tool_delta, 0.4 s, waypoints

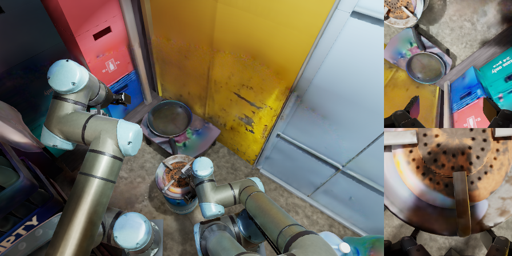R 26 1040 344, -4 100 4, 72 0 70, 80. L -274 626 526, -1 87 49, -100 1 -5, 88. Camera 1366, 0 83 56, 100 0 0

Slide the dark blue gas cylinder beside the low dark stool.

R494500503500501500499
